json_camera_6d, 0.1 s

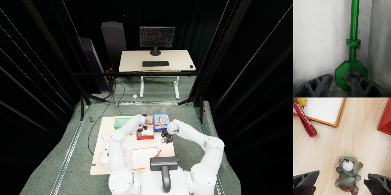R 181 410 1190, -23 69 69, -36 -71 60, 62. L -75 393 1287, -2 73 69, 4 69 -73, 21. Camera 1274, -1 -64 -77
{"right": {"position": [0.181, 0.410, 1.190], "rotation": [-0.903, 0.110, -0.416, -0.363, -0.715, 0.598], "gripper": 0.062}, "left": {"position": [-0.075, 0.393, 1.287], "rotation": [0.999, -0.008, 0.041, 0.036, 0.687, -0.726], "gripper": 0.021}}

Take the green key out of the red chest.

{"right": {"position": [0.185, 0.407, 1.194], "rotation": [-0.905, 0.105, -0.411, -0.356, -0.717, 0.600], "gripper": 0.062}, "left": {"position": [-0.075, 0.393, 1.287], "rotation": [0.999, -0.008, 0.040, 0.035, 0.687, -0.726], "gripper": 0.020}}
